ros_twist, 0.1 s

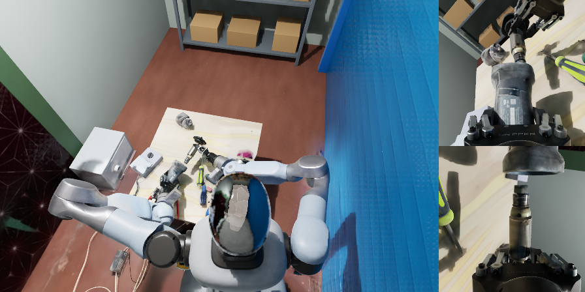R 585 201 116, 67 68 -31, 4 38 92, 35. L 428 310 95, 88 5 -48, -31 -69 -65, 63. Camera -171 25 1275, 55 4 -83, 3 -100 -2

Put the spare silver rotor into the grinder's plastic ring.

right_twist: {linear: {x: 0.004, y: 0.024, z: 0.000}, angular: {x: 0.14, y: 0.01, z: -0.09}}
right_gripper: {position: 0.000}
left_twist: {linear: {x: 0.000, y: 0.000, z: 0.000}, angular: {x: 0.00, y: 0.00, z: 0.00}}
left_gripper: {position: 0.023}
